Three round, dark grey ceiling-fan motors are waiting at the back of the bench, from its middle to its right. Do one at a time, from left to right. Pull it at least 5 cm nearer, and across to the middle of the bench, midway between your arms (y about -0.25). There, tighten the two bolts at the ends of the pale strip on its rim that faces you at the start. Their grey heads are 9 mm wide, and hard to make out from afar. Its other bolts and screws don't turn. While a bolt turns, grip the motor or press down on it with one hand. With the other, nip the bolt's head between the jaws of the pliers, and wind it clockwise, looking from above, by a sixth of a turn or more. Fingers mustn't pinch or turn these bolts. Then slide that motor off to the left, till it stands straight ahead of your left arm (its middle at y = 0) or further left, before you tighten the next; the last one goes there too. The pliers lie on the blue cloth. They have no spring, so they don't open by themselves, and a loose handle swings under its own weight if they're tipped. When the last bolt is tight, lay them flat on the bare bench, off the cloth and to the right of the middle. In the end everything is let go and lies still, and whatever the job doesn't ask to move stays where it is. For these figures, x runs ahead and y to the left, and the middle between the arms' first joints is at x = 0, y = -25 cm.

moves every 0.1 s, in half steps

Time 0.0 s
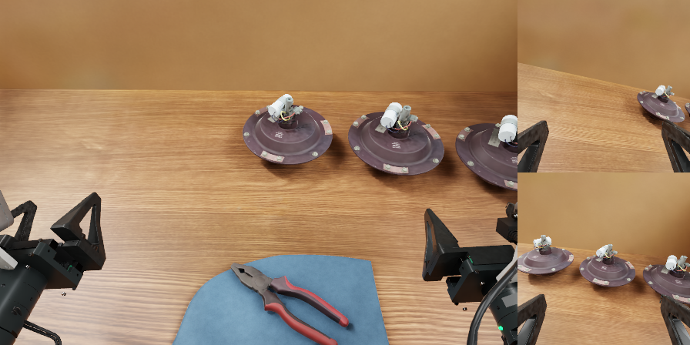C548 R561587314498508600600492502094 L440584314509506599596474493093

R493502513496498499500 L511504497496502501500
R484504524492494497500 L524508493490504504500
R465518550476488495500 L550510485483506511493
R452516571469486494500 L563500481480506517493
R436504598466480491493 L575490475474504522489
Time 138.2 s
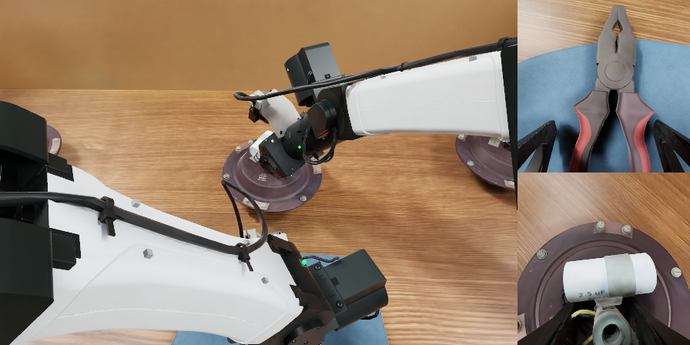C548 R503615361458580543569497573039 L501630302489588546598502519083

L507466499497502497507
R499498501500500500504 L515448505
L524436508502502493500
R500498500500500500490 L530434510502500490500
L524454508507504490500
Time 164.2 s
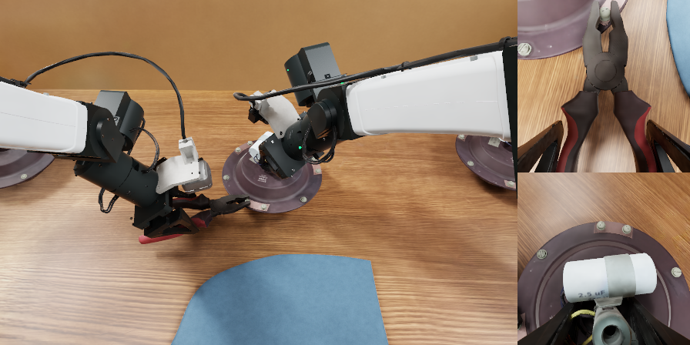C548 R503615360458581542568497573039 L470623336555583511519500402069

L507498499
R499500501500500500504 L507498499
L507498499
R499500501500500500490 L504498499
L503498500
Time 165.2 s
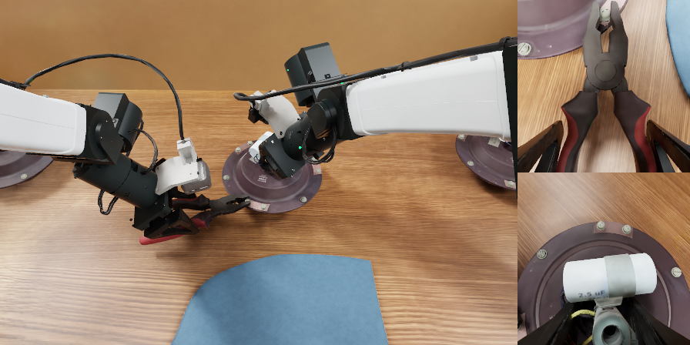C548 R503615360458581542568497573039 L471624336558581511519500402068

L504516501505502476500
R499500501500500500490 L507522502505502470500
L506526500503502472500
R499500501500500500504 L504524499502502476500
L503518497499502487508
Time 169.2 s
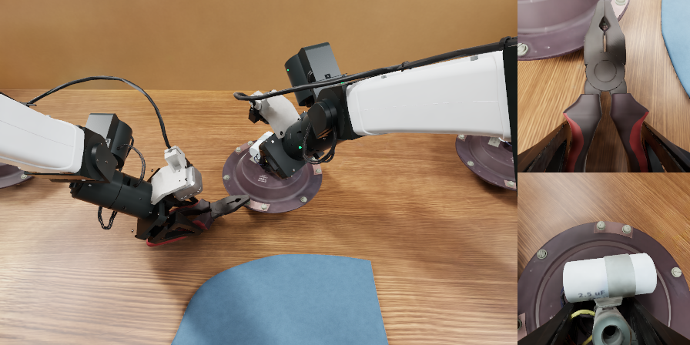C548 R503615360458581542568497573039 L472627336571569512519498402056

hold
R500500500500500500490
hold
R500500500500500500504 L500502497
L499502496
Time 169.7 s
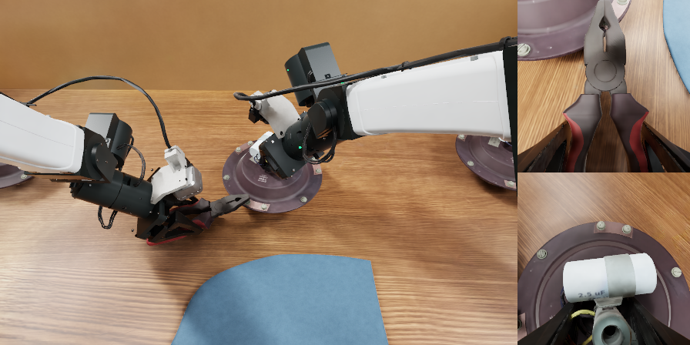C548 R503615360458581542568497573039 L472627337571569513519499402056

R500500500500500500490 L499502496
L499502496
R500500500500500500504 L499502496
L499502496
R500500500500500500490 L499502496
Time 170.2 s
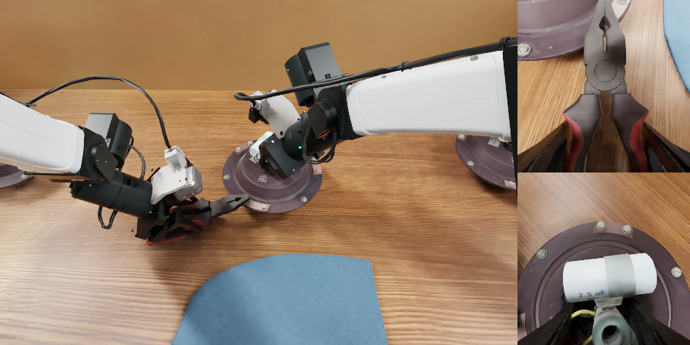C548 R503615360458581542568497573039 L472627337571569513519500402056

L501502496
R500500500500500500504 L501502496
hold
R500500500500500500490
hold
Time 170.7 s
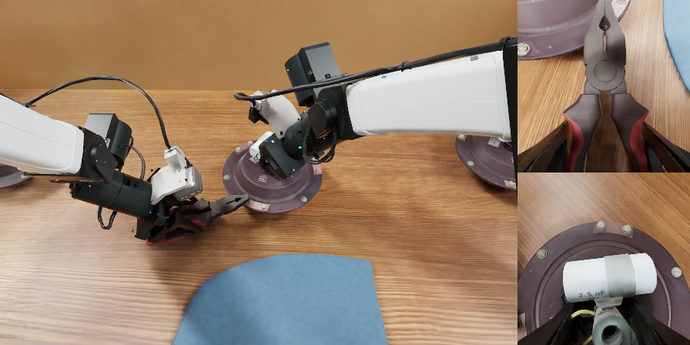C548 R503615360458581542568497573039 L472627337571570513519500402056

R500500500500500500504
hold
R500500500500500500490
hold
R500500500500500500504
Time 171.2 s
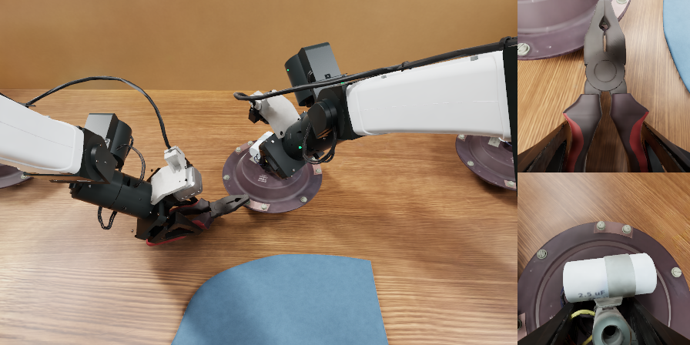C548 R503615360458581542568497573039 L472627337571570513519500402056

L499494499
R500500500500500500490 L497486497497500500490
R501500499500500500514 L499470493496498501490
R500498497500498500509 L500452494497494503490
R501498499500500500520 L507440485499478504490
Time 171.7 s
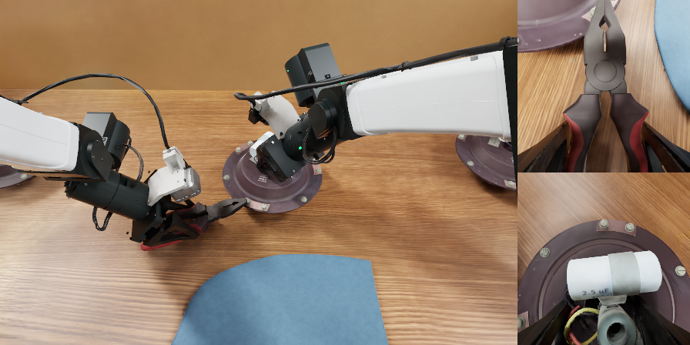C548 R502615360458581540568499574052 L471625333568573511521496402056

R501498501501500499514 L515434469497460503490
R507490499501502499518 L535448441490436504490
R511482495501504499511 L545462426482414504490
R522462485503508497505 L554476420473394504490
R532442478504514499500 L554484429470378504490
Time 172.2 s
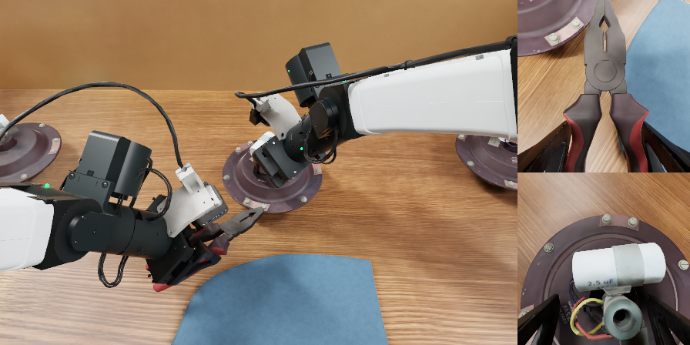C548 R503614357458582539568500573072 L482617315555578531553496416056

R543420470507518499500 L553486449473366507490
R550412466507522499500 L550484466479356509490
R550434471506518497500 L550482485488352511490
R546458481504514496500 L568464513503352509490
R560474476502510493500 L571468534516368502490
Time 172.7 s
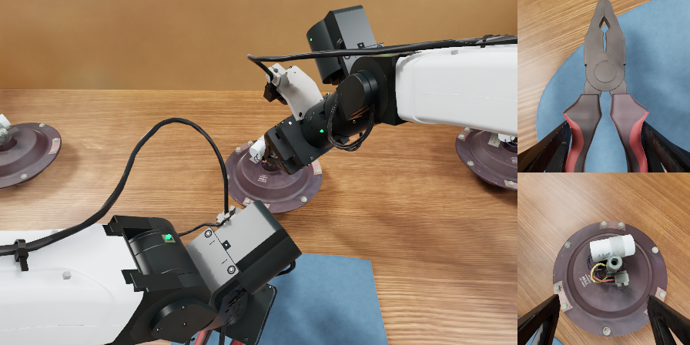C548 R509599351459580544573500568072 L494620298512593536594500467056

R573476463500508494500 L567484541523388495490
R603464462503506494500 L543506542523418492490
R618456467507504496500 L525518537521446493490
R636468480506500497500 L515514533520468495490
R643486490504494499500 L516508531518482496490
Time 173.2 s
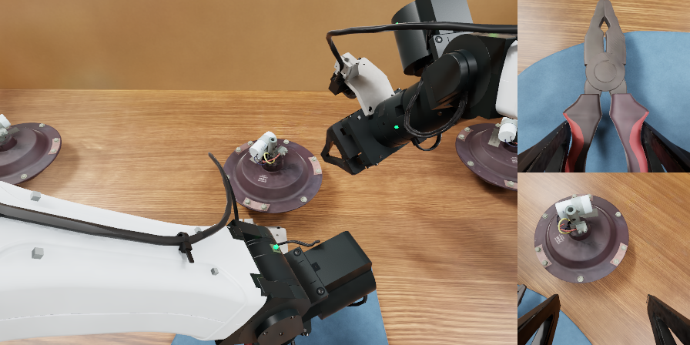C548 R533592345464581546579500561072 L500625300497591541600500506056

R651500499504490499500 L514498529518490499490
R651504501504488499500 L507496524514492503490
R647502506507484499500 L504494521515494505490
R645498518508484500500 L504494521514496506490
R648496524510482499500 L504492521514496506490
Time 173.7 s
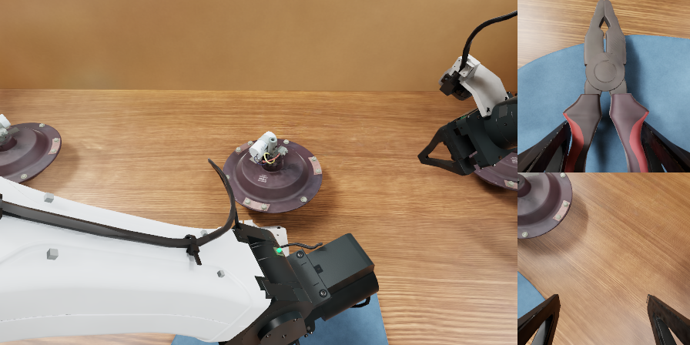C548 R567594345465582544581504558072 L501625300497591542600499509056

R649496525511482497500 L505492523513496504490
R654496527513482496500 L507490521513498502490
R655498528513484496500 L510486519511498500490
R656500527513486496500 L510488513507500499490
R657502524513486496500 L508492509
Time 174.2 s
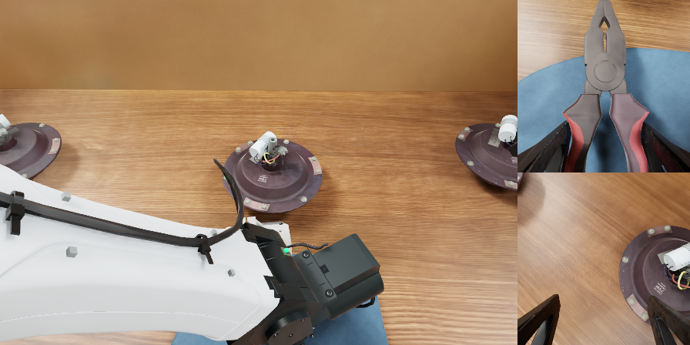C548 R601594349463582544581505559072 L501625303495588547599500510056

R641502522513486496500 L503498503
R625504521511488495500
R592506517510488496500
R566506514509490495500
R535506511507492496500
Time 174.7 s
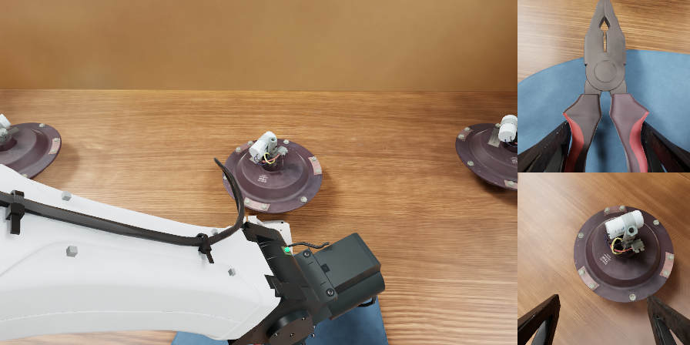C548 R622594351462581545579502561072 L502624303495588547599500510056

R518506507506494497500
R508506503503494500500
R507510502
R507514502
R507514502
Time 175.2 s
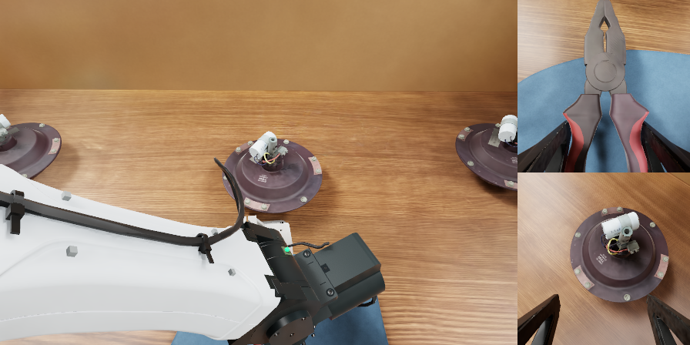C548 R623594352462581545577501563072 L502624303495588547599500510056

R506510500
R506504500
hold
hold
hold
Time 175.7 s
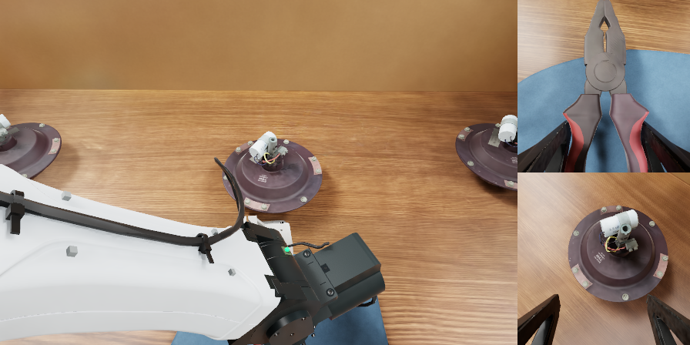C548 R624594352462580546577500564072 L502624303495588547600500510056

hold
L501506499
L501512499
L499522499
L496532496497498500490
L490534493
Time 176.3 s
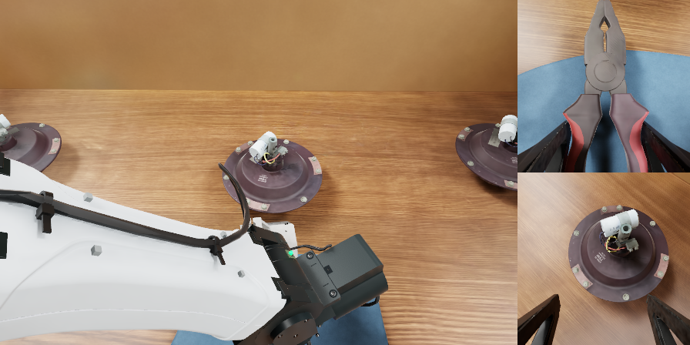C548 R624594352461580546577501564072 L504626304498588548599497510056

L482534490496498504490
L478528488496498507490
L475526488496498507490
L478520488497498506505
L478518488497498506500
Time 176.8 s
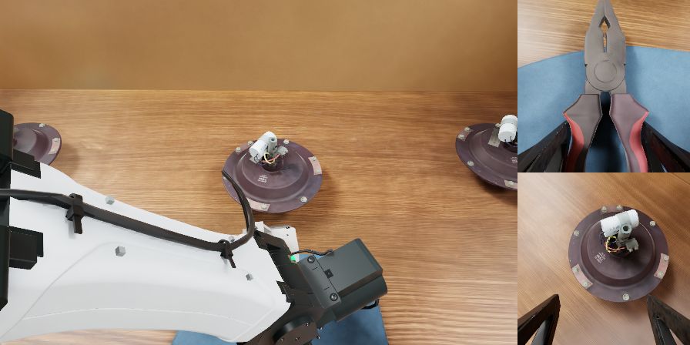C548 R624594352461580546577501564072 L505629304499588548599496510056

L478518488497498506500
L476518490497498506500
L480514491497498506500
L490506496499498501518
L496502499500498500518
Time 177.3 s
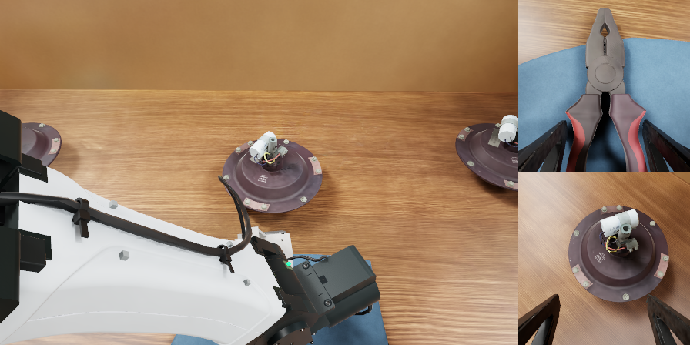C548 R624594352461580546577501564072 L502630303496588547600499510067

L496502499500498500510
L496502499
L496502499
hold
L499492499500500500514
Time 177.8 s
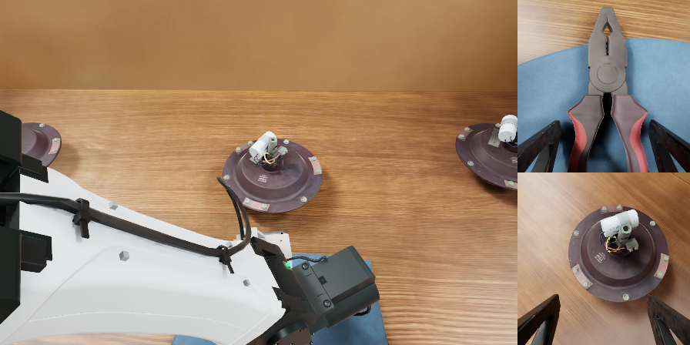C548 R624594352461580546577501564072 L502631303496588547599499511076

L500484500499500501514
L501464501500500500508
L510444504
L520430509502500493500
L529422513504500487500
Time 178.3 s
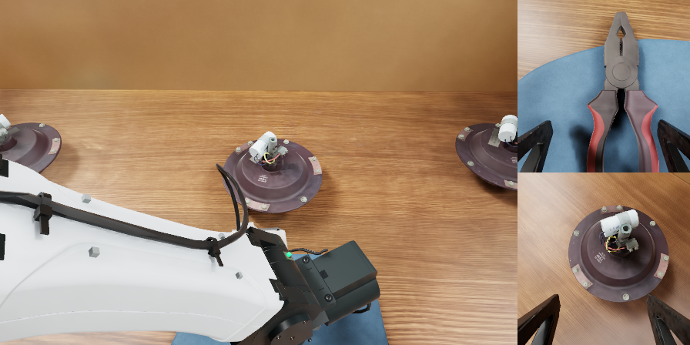C548 R624594352461580546577501564072 L500626302492589545599504511086

L528430518506500489500
L525440520504498490500
L525430532504494493500
L523414544506492494500
L527396568509484492500
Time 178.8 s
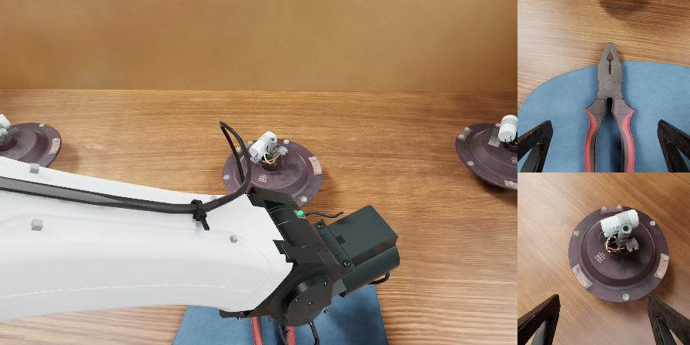C548 R624594352461580546577501564072 L502615305490589545599504514086

L527390583510480493500
L529404605513470496496
L529428619514464500500
L526458636515456505492
L525472648517450506494
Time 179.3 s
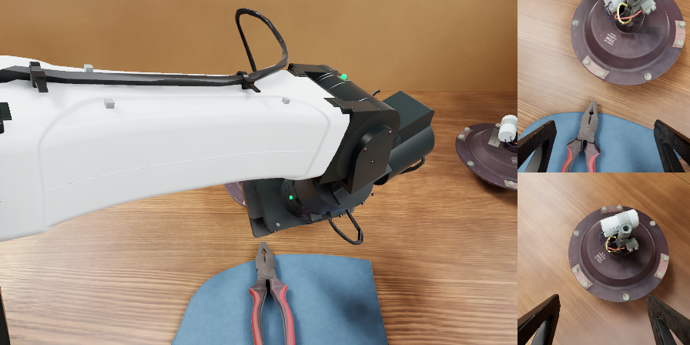C548 R624594352461580546577501564072 L508599327479585547594504535079

L523480639518452505493
L519484626518454502495
L512486594517466500500
L511488572516474496500
L505492543510484499500
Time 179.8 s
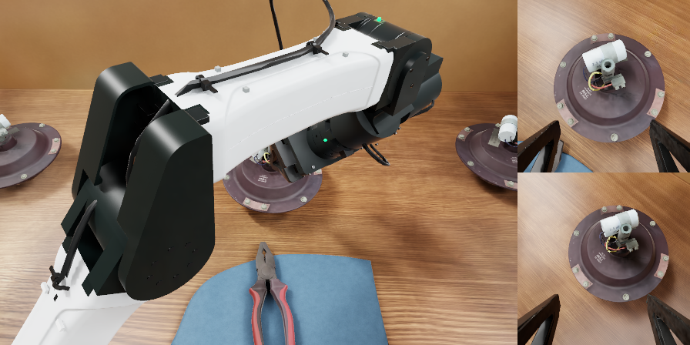C548 R624594352461580546577501564072 L512597347465581547583503556074

L502494526507490499500
L498498513504494499500
L496500510
L496500507
L494500506
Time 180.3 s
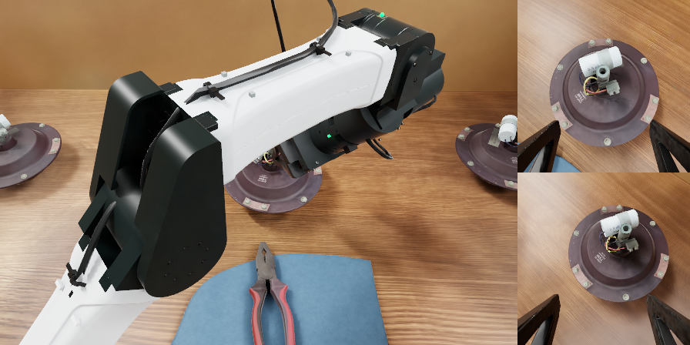C548 R624594352461580546577501564072 L512597349464580548581501558074

L497500508
L498502507
L499504504
hold
hold
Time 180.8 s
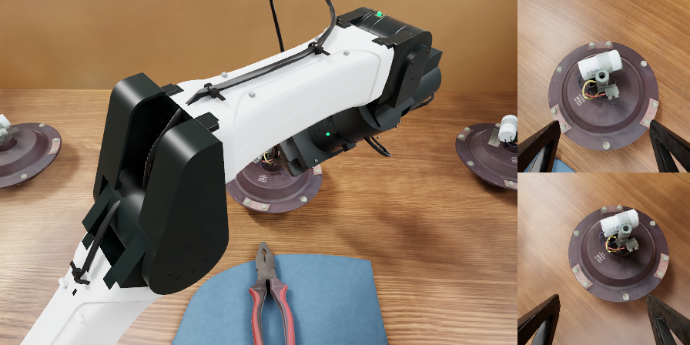C548 R624594352461580546577501564072 L512597350464580548581501559074

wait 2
L496510504500498500500
L494520508500496500500
L483542517497490503500
L477564525497486503500
L473572529499484501500
L471564528499486501500
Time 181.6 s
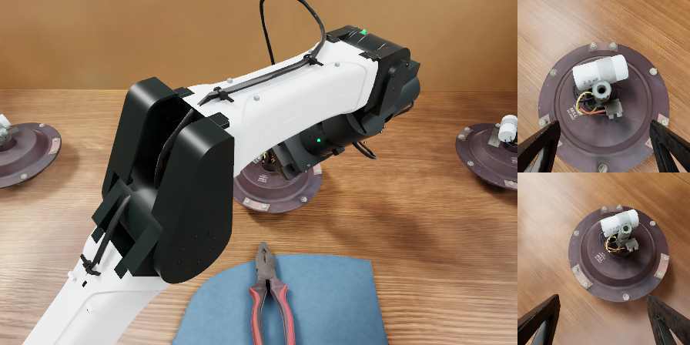C548 R624594352461580546577501564072 L509605355460580546576501565074

L473550521497488503500
L477544517497488503500
L481538515499490501495
L487526515501492499495
L491512514503494497500
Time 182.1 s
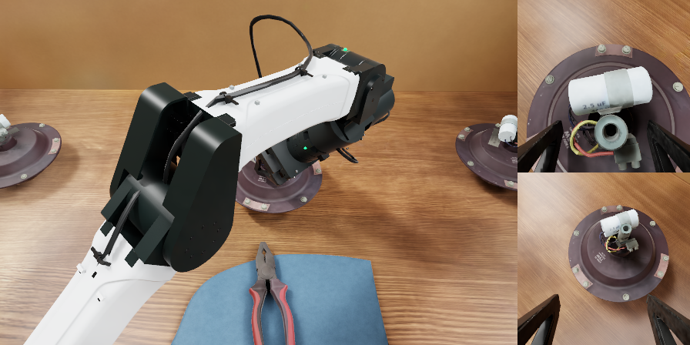C548 R624594352461580546577501564072 L504612358456580541571503570069

L493508510
L497508506
L499508501
L500508500
L500508500
L500508500
L500508500
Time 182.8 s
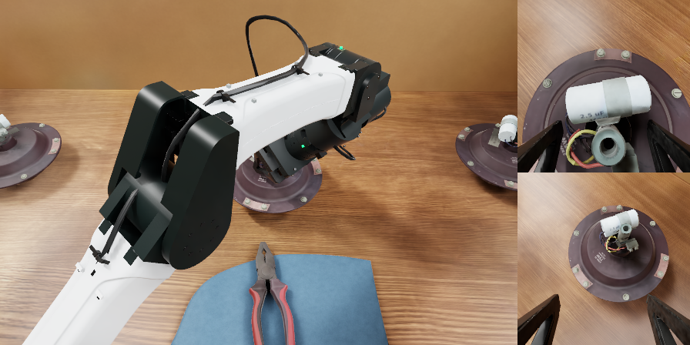C548 R624594352461580546577501564072 L503612359456580542571502571069

L499508499
L497508497
L496508496
L497504497
hold
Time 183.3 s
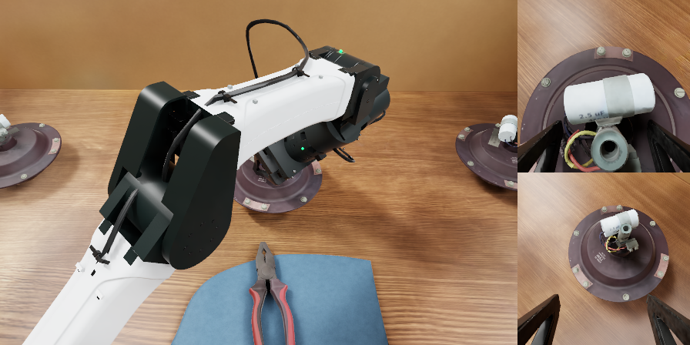C548 R624594352461580546577501564072 L503614359456580541571502571069

hold
hold
L500498500500498500460
L500498500500498500460
L501498501500498500460
L500498500500500500462
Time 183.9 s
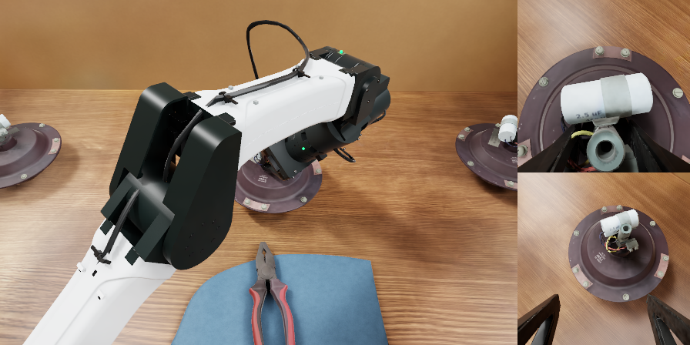C548 R624594352461580546577501564072 L504614359456580542570501571039

L500498500500500500462
L500498500500500500462
L496466510508500500490
L491434520518498499490
L481402527527498499490
L470372532535496499490
L458376526534496501490
L444378520532496502490
L428382517532496505490
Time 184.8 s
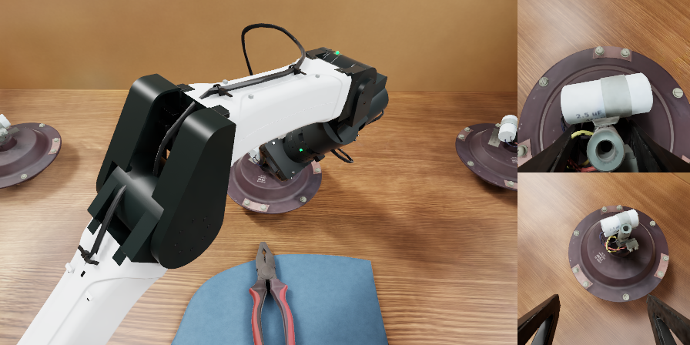C548 R624594352461580546577501564072 L503613359458580543570498571039

L413386514531496506490
L394388508527496510490
L381392503527494513490
L377394502527494513490
L381394501527496513490
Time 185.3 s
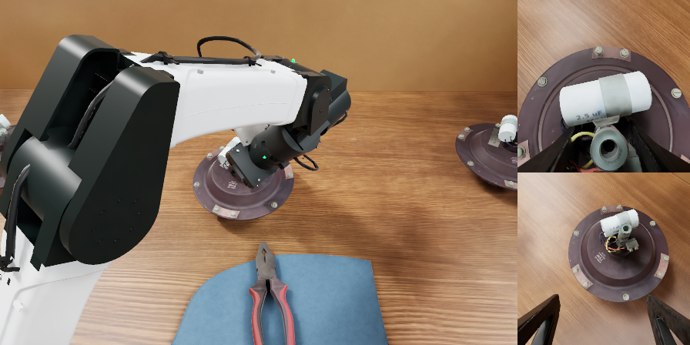C548 R624594352461580546577501564072 L488614355457580543569498573039

L385396499527498513490
L387396498527498513490
L390396498527498513490
L388400496525498515490
L387400498527498513490
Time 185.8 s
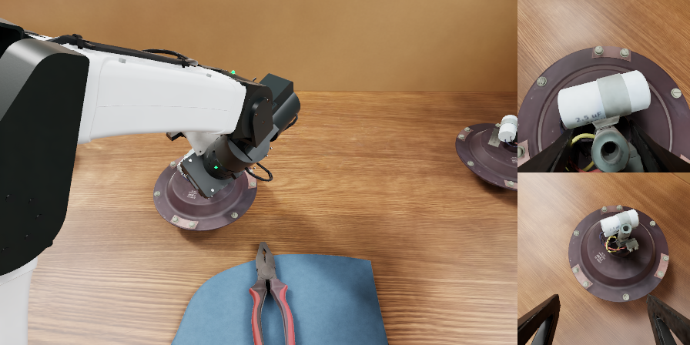C548 R624594352461580546577501564072 L472614350457580542568498573039

L385400496528498515490
L385402496527496516490
L384402495527496519490
L385402496527496519490
L387402498528496520490
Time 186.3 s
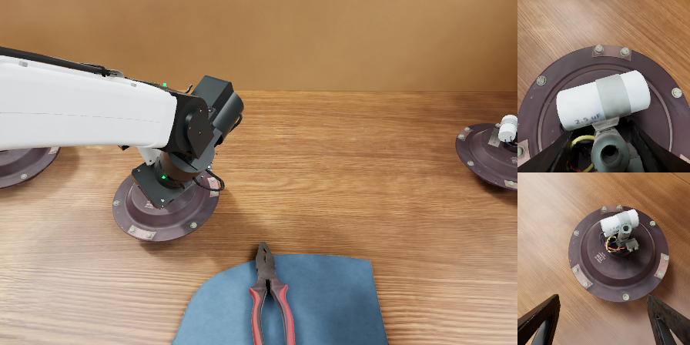C548 R624594352461580546577501564072 L456614345458581540568498574039

R500504506 L385404496528496520490
R498506513 L387402498528496520490
R500514525 L385402496526498522490
R499520537 L387404495528496523490
R496524542 L388402496529496522490
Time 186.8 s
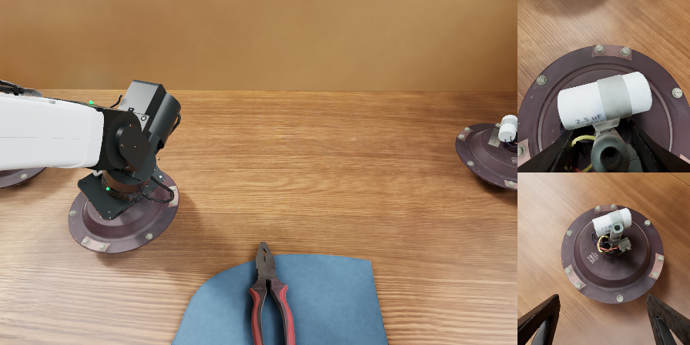C548 R626596355462580546577500563072 L439614340458582540567498574039

R489524546 L388402496528496523490
R488518539 L388400496528496523490
R489514532 L388400499529496525490
R491508520 L390398501529498525490
R491504511 L390396501528498526490
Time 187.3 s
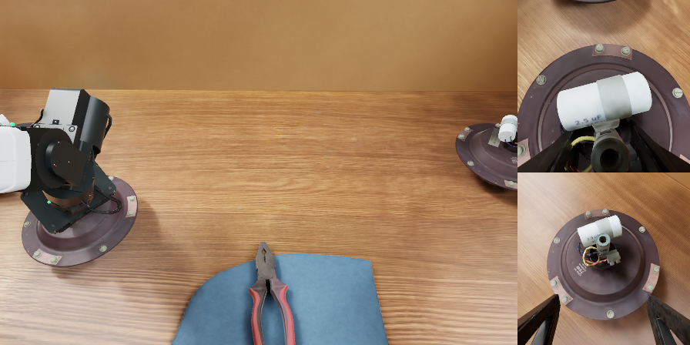C548 R626599360462580546577500564072 L422614334458582539567498575039

R491502508 L390394501529498527490
R491502508 L388394502529498527490
R490504507 L390392504531500529490
R490504507 L388390502531500529490
R491504505 L390388504529500530490
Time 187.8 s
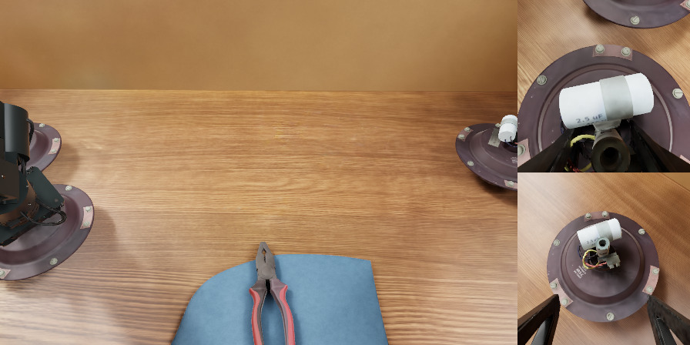C548 R625599361462580546577500564072 L405614328458582539566499575039

R496504504 L390386504529502530490
L390384506529502530490
L391380508529504533490
L397380511529504533490
L403378518530506535490
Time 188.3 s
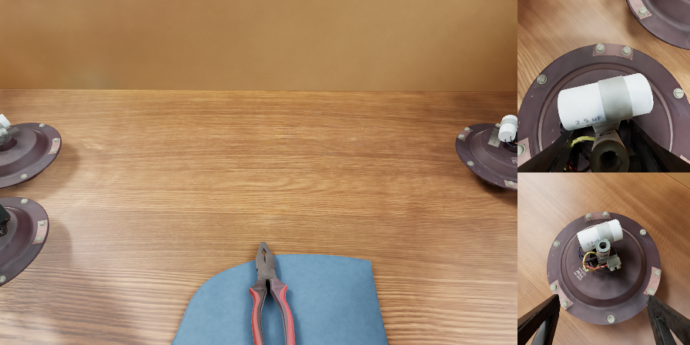C548 R624600362462580546577501564072 L389614321457583536565500576039

L416376528530508535490
L423376535532510536490
L436376543533510535490
L441376546532508533490
L458396543528508529490
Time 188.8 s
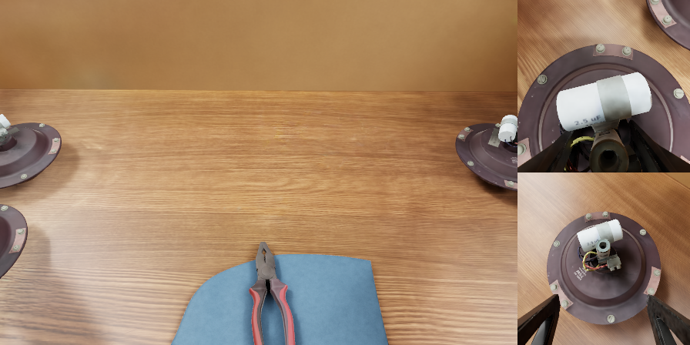C548 R624600362462580546577501563072 L383614318458583537566500575039

L470416538522508523490
L478436532518508519490
L487454527512508513490
L497472520508510509490
L504490513504510504490
L504490513504510504490
L504488513504510504490
L504488513504510504490
L504488513504510504490
L504488513504510504490
L504488513504510504490
L504488513504510504490
L504488513504510504490
R497506503504498504500 L501492507503506503514
R496512507508494506500 L499498501500500500508
R487528515512488513500 L499496501500500500522
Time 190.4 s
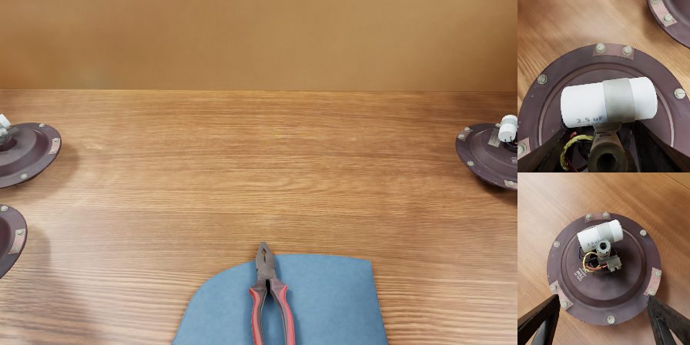C548 R624600362461580546577501564072 L383614318458583537567501575051

R478540524517482517500 L500494503500502500514
R474548531517482517500 L507486502501504501518
R471538536517482512500 L513478502503508500511
R468520536517484506500 L524460493504514499505
R468512536514484503500 L534442489506518500500
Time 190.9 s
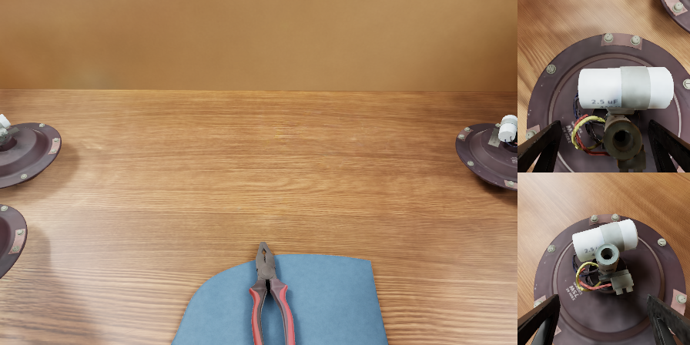C548 R620611367451574545570503571072 L384613314459585532566504575071

R473510529511488503500 L540416487511524503500
R478514524508490503500 L541398488514528506500
R480514517506492503500 L538410496514524506500
R483512517506492503500 L534426509517520506500
R486506517507494502500 L557444504515518505500
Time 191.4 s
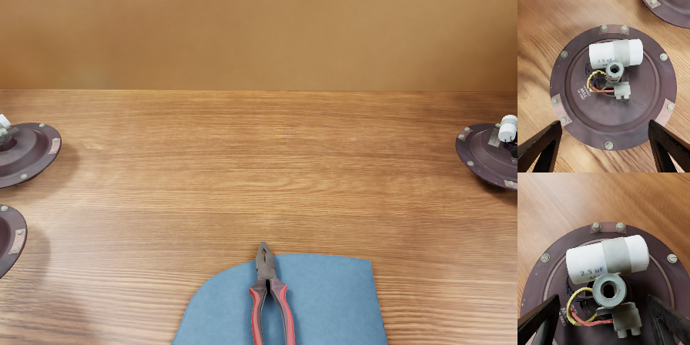C548 R616614370448574544566503575072 L391602307462586535572504570071

R488504514507494502500 L582448496513518504500
R490500510506496503500 L616456497515524505495
R493498507506496503500 L636476491514524503495
R494496506506498503500 L653504492513528502491
R496494507506498503500 L657520499513530502493
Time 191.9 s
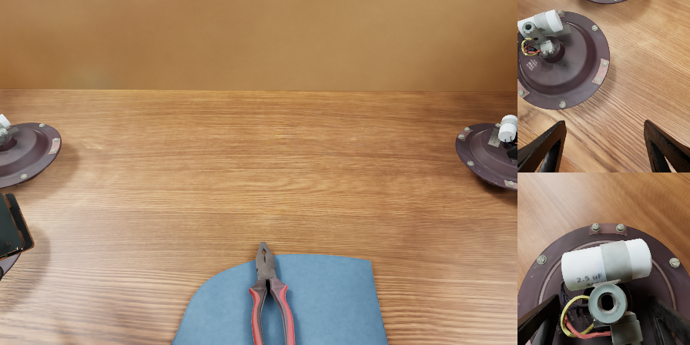C548 R616615371448573543566502576072 L419597307470583548587502550063

R493494504504498504500 L657530502514530500490
R494494506 L654536499513528499493
R496496504 L653536500513526499490
R497498503 L651534504514524497492
L651538504514524497490
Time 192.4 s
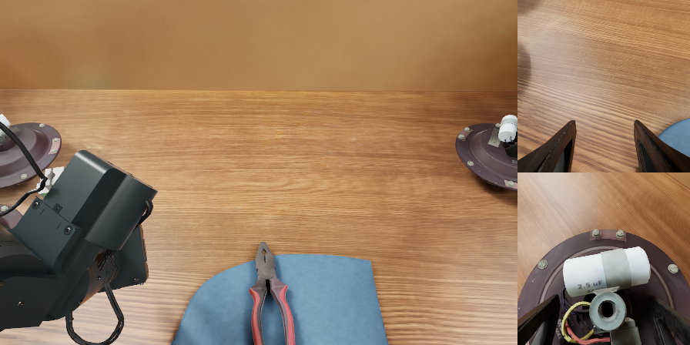C548 R615614372446572545565501576072 L455605308486580558598503520046

L650536500514526497493
L640534493513524496493
L635534487510520496495
L625528480510512493500
L618526473510506490500
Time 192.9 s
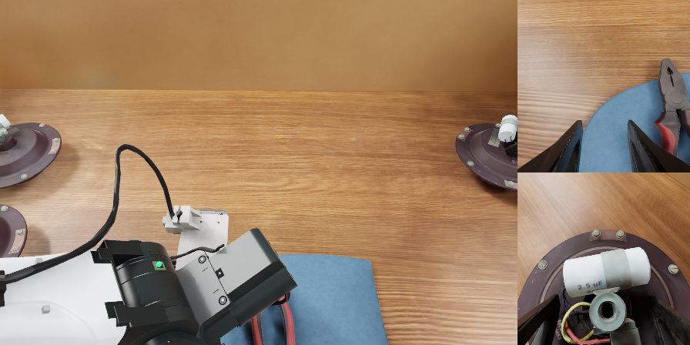C548 R615615372446572545565501576072 L483616304494578562600507501037

L597524468509500489500
L584522469509496486500
L565512479507496485500
L551504484506496486500
L535492494507496487500
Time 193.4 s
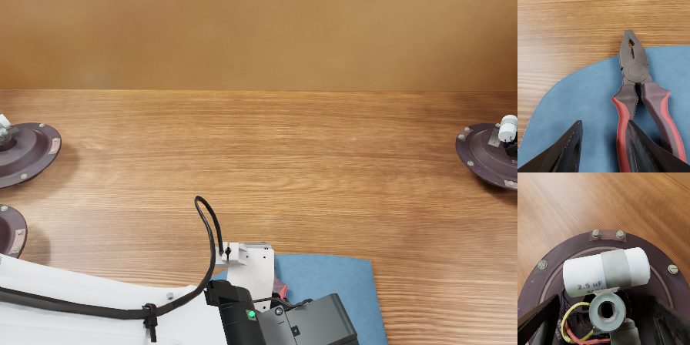C548 R615615372446572545565501576072 L494623299494577563600506502037

L527488496506498489500
L520486498504500490500
L518486499503502492500
L520488498503504492500
L520488498503504494500
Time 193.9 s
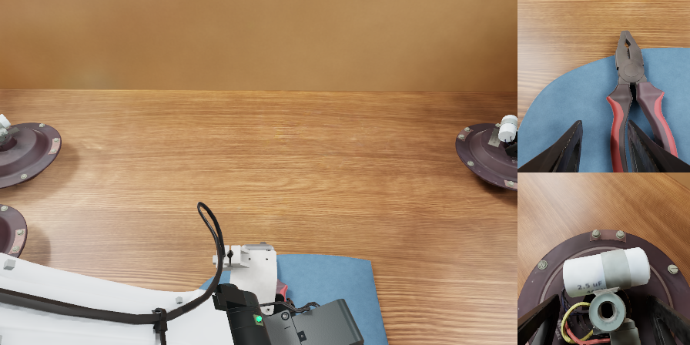C548 R615615372446572545565501576072 L495623298495576564600504503037

L516488499503504494500
L511490500
L506492500
L503494500
L503494500
L503494500
